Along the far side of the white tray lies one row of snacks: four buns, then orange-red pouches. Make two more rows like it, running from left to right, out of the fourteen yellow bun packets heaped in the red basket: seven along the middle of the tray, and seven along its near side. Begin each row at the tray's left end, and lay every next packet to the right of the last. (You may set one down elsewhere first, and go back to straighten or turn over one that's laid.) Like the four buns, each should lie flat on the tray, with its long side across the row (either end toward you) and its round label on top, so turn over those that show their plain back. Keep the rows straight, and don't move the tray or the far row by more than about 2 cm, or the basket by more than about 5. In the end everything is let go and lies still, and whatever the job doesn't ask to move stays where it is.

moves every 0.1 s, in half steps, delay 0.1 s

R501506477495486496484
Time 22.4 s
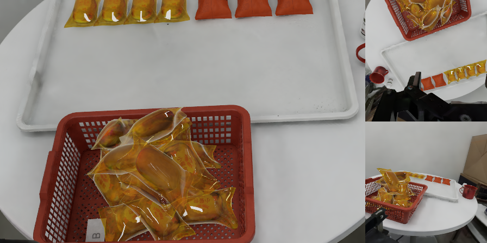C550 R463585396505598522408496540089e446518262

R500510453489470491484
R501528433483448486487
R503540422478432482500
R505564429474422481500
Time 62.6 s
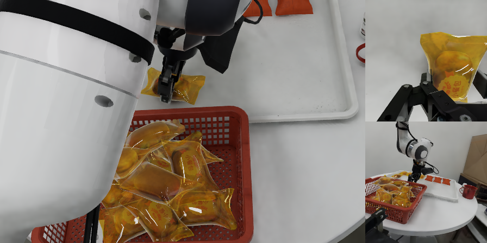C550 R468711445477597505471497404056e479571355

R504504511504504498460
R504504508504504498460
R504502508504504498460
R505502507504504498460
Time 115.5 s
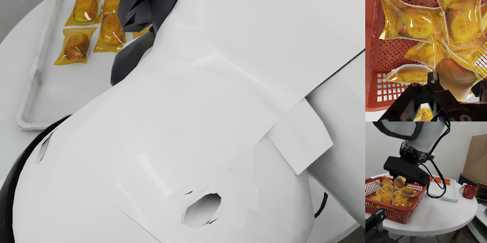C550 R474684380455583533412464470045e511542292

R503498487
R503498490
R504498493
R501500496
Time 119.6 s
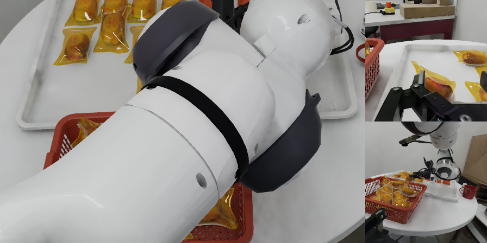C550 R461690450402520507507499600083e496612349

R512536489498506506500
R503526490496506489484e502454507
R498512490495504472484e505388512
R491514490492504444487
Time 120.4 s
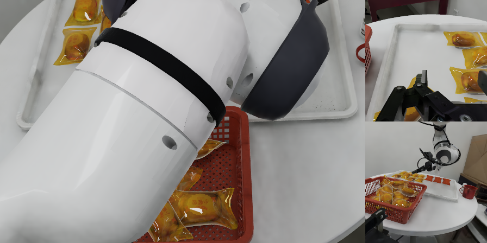C550 R465686456416553510510497599073e493587351

R500550440483502395500
R507548441485502396500
R511546446488502399500
R513542453489502400500
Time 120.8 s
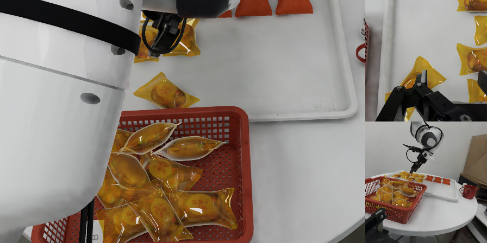C550 R463688454454588504508499600073e475564353

R515540460489502400500
R517540467491500404500
R516542474493500406500
R517540480497498435500
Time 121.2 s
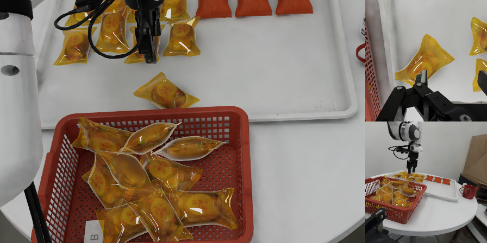C550 R463689450502600499509501600073e452558354

R517542488498498462500
R523542491498498483500
R532540493499498492500
R528538495499496494500
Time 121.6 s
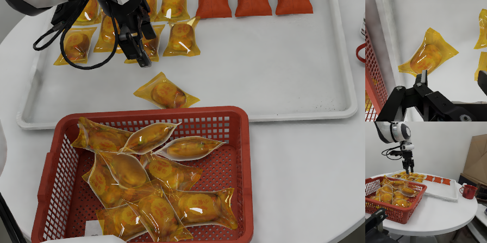C550 R463690449522598498510500599073e439559354

R515538494498496496500
R507538495500494497500
R500528497
R499514502
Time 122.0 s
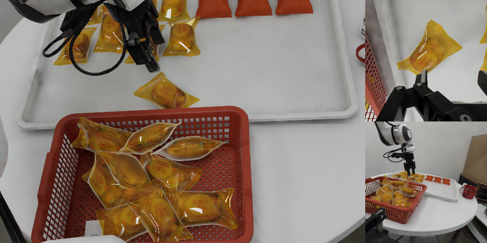C550 R466694448524597497510500599073e439560355

hold
R497492503
R497490503
R499492502
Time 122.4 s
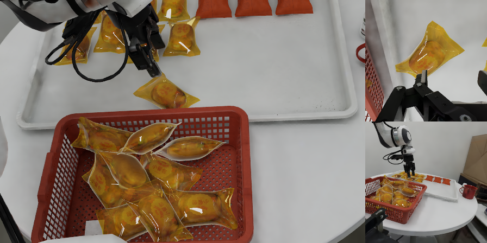C550 R466696448525597498509500600073e439562355

R497494500
R498494499
R498496499
R498496496
R498496496
R498498496
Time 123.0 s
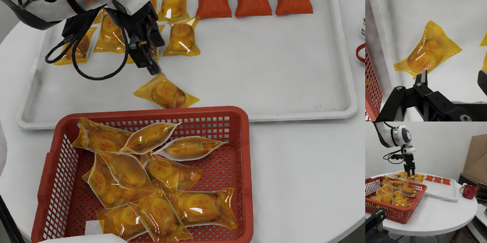C550 R466695449525597499508499600073e439562355

R499500494
R499500494
R499500494
R499500494
R499500494
R499500494
R498500496
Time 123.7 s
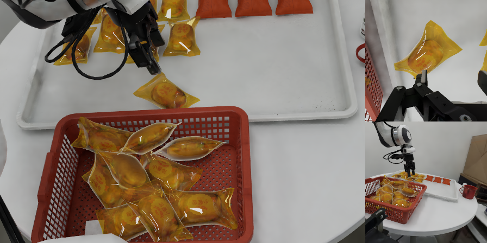C550 R466695449525597498508500600073e439561355

hold
hold
R498502490500526503500
R497502482501552506500
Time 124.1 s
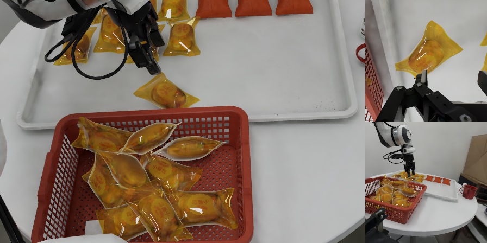C550 R465695448524597498509500600073e439561355

R498504477502576504500
R501502480502588501500
R503514481501592496500
R504526483501592493500
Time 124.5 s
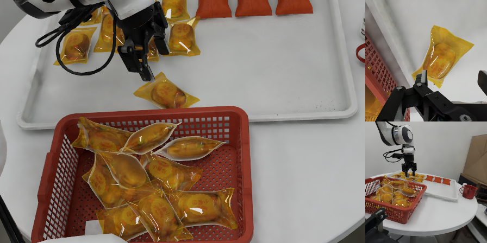C550 R465695443517598489542502591073e439561355

R508556491502566491500
R513586497502540491500
R516600503501520490500
R521604509502510491500
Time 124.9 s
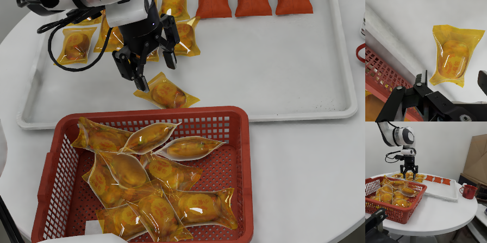C550 R465700437513598482567504574073e439563356

R519584521505506491500
R517564527506506492500
R511540530508506494460
R507528526507504495460
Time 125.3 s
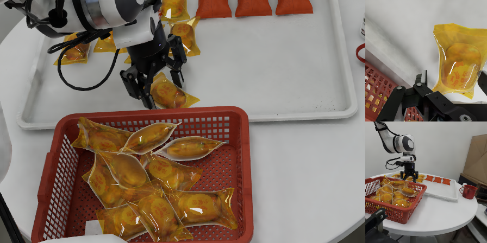C550 R467709435514597481568504573071e438570358

R504520527507504495460
R502516525507504495460
R502516523507504495460
R503516521507504495460
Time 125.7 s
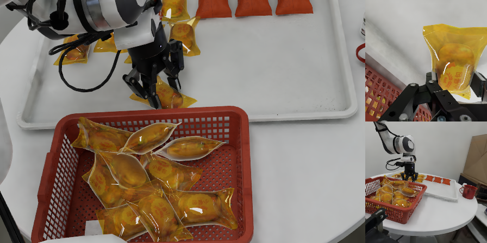C550 R467710436515597481569504573049e439570359

R503514521507504495460
R502514520507504495460
R503512518507504495490
R502512517507504495490
R502510517507504495490
R503510515507504495490
R501498511507504495490
R501486508507504495490
R500454516507504495490
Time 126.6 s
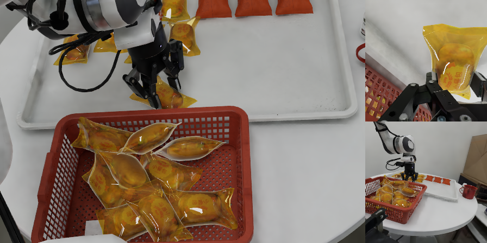C550 R467709436515597481569504573048e439570358

R499424523507504495490
R499432520505504494490
R499452510502504494490
R501478498502504494490
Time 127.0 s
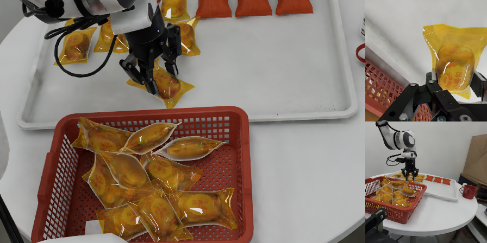C550 R467701439514598484569503572048e439566357

R505496494501502493490
R507504495501502493490
R506504499501502493490
R505502504501502493490
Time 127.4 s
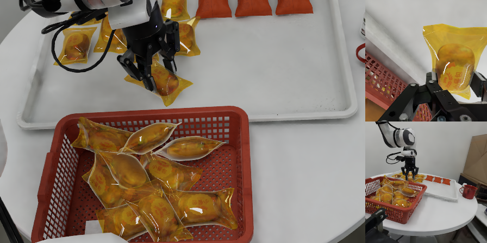C550 R466700438513598483569503572048e438564356

R506500505502502494490
R506502505
R506504505
R506504505
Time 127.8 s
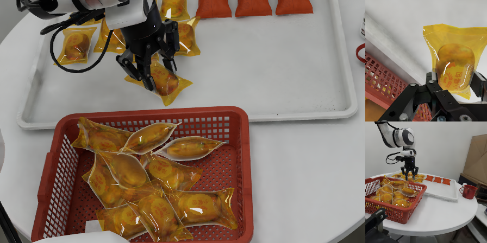C550 R467699438515597483570501571048e438564356

R503504505
R502504504
R500504503
R500504503
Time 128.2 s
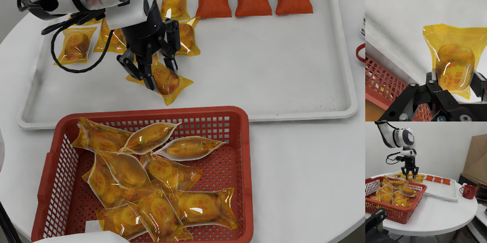C550 R467699438516597484570501571048e438564356

R500504503
hold
hold
hold
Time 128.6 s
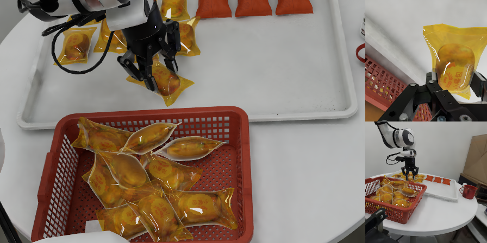C550 R467700438516597484570500571048e438564356

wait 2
R508488515500480503490
R517476527499460507490
R525476542498436512490
R532478550498420514490
R536484553499410517490
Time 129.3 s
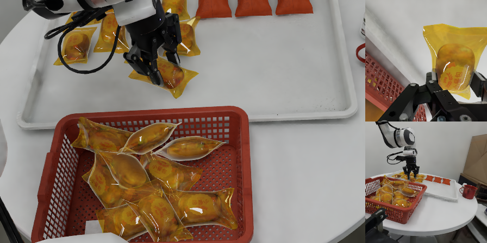C550 R470698442518597487555501583048e440565356

R536488553499406517490
R536490553498404514490
R533492554500404513490
R532494555499402510490
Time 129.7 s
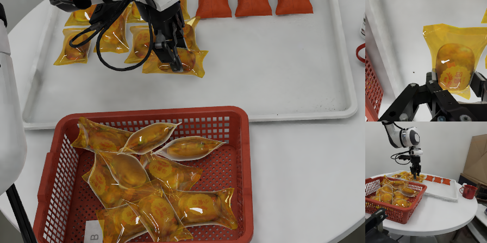C550 R476697450516599494513503599048e447565358

R531498557499402507490
R534502559499402504490
R535504561500402503490
R537508562502402501490
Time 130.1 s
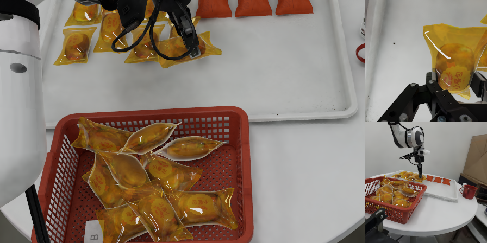C550 R481695458514599502466503594048e455567358

R537508562503402500490
R538508563503402497490
R538506563502402494490
R537506565504402493490
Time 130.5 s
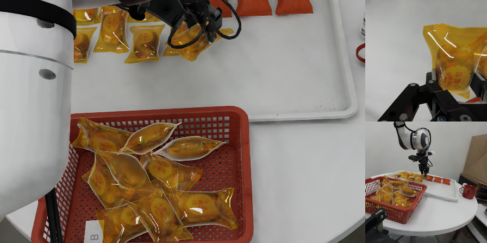C550 R487696465513599509427503568048e463571359

R537508565504402493490
R537520565503406490490
R537532565505410488490
R527554551505436491490
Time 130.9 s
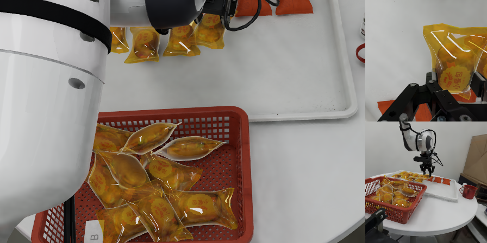C550 R493696473511598516404506527048e469577360

R516574540504460495490
R508570528501478498490
R501558524501488498490
R501538521503492500490
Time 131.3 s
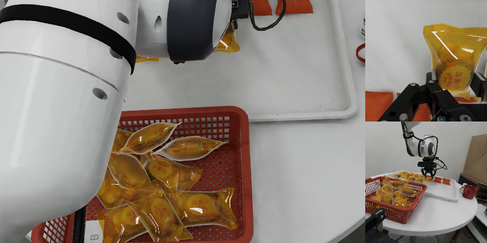C550 R496705477510598519401508509048e473587361

R500522518503492500490
R501510514501492498515
R501504511501494498515
R499502510501494498515
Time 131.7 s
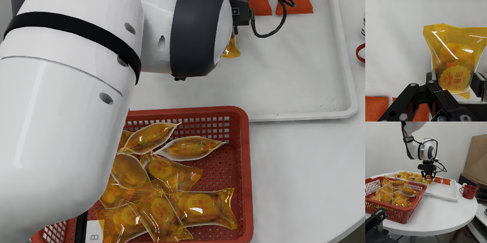C550 R496708478510598519401508508051e472592361

R499502507500494500510
R499502507500494500500
R499504504500494500500
R500504503
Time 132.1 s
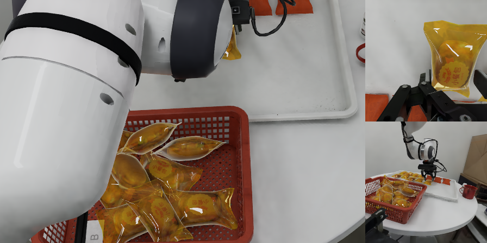C550 R496708479510597520401508507064e472593361

R499504502
hold
hold
hold
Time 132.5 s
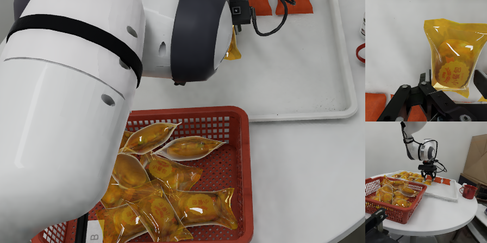C550 R496709479510597521401509505064e472594361

R497488487
R496478476
R493450465499508502500
R489422454497514503500
R479396425495538509512
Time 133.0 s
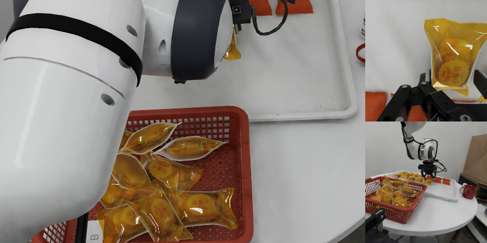C550 R495707479509597521401508506064e472591361

R471382398493560512512
R464386368490578515510
R462394346487590515500
R459410328486596514500
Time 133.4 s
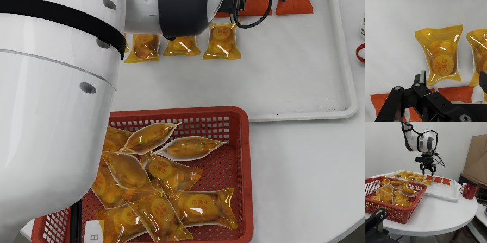C550 R492694473508598518405503530076e471575358

R459424318486600514500
R459438312484602513500
R458448309485602511500
R458456309485602508500
